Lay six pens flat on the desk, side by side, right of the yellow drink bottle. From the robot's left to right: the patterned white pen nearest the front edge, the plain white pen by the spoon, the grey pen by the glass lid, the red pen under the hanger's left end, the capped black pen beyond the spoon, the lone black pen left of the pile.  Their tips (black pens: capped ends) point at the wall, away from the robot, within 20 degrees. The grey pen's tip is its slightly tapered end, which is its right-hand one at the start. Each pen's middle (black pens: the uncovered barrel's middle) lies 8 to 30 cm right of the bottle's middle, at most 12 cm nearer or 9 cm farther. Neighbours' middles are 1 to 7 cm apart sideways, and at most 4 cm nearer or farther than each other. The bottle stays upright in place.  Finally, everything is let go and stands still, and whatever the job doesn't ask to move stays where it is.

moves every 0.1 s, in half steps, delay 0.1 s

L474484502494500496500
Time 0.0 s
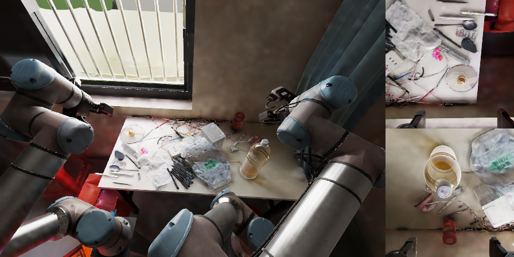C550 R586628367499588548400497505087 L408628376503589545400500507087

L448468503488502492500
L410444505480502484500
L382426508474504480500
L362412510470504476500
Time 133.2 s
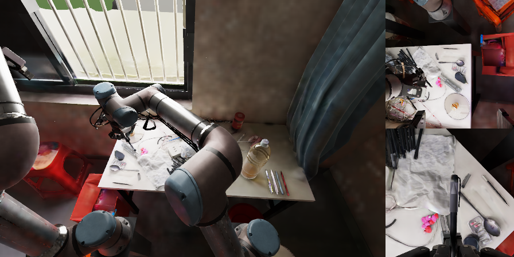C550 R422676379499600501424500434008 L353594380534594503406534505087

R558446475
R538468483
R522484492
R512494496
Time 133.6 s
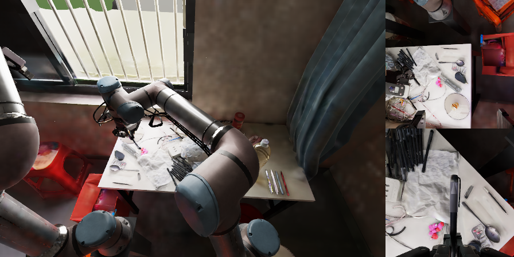C550 R430668376499600501424500434008 L353594380534594503406534505087

R506498498
hold
hold
hold
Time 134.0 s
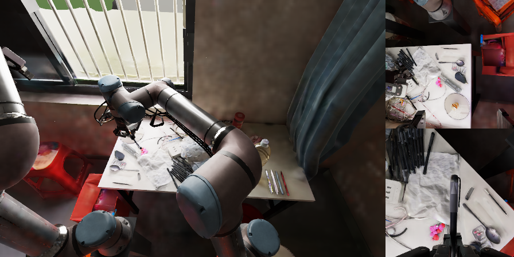C550 R431667375499600501424500434008 L353594380534594503406534505087

hold
R504502502498504500493
R514498510498510500493
R534494523500518500493
R559486539500530500493
R585478557500544500493
R613470570500556500493
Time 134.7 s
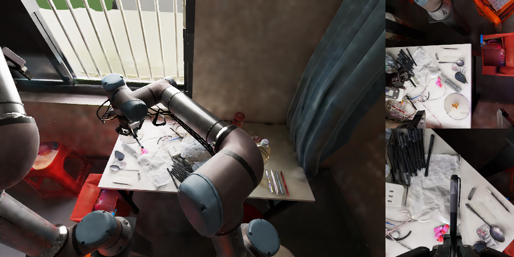C550 R435666378499600501420500440008 L353594380534594503406534505087

R639464582500570500493
R667458587500582500493
R691454591500592500493
R715450589500602500493
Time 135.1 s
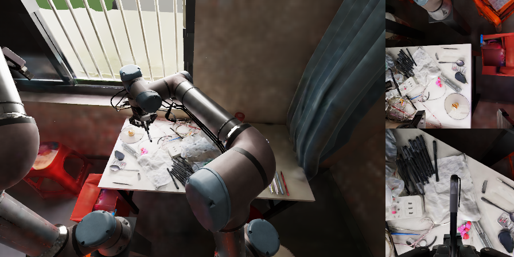C550 R450662387500600501407500464008 L353594380534594503406534505087

R735448584500612500493
R753446574500620500493
R699460553500594500493
R709460541500600500493
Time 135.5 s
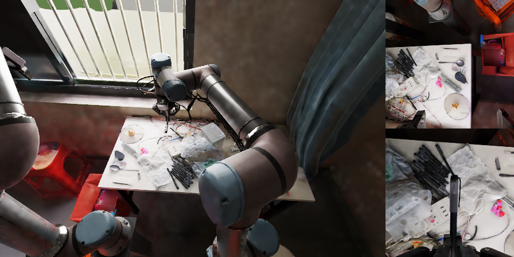C550 R477656398500600501400500508008 L353594380534594503406534505087

R720460528500608500493
R746458518500622500493
R698466511500598500493
R712466497500606500493
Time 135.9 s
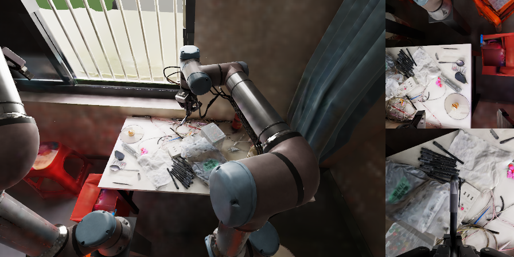C550 R504651402500600501413500550008 L353594380534594503406534505087

R720466482500614500493
R741466466500630500493
R755466448500642500493
R697474455500612500493
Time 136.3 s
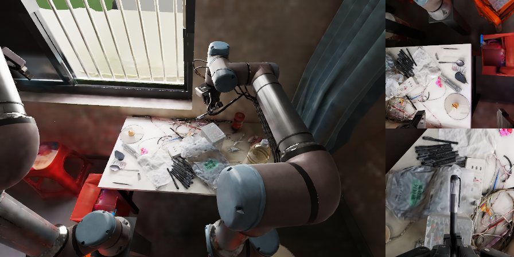C550 R530647401500600500446500584008 L353594380534594503406534505087

R695476441500616500493
R691480427500618500493
R697482411500630500493
R698484395500638500493
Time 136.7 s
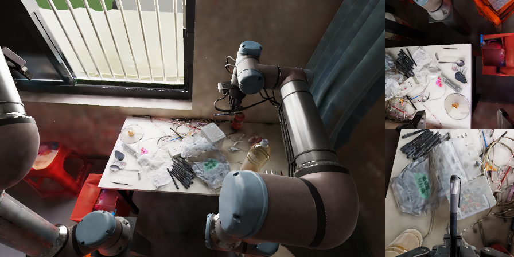C550 R555644394501600500493500600008 L353594380534594503406534505087

R690486383500642500493
R676490375500640500493
R660494371500638500493
R642496372500632500493
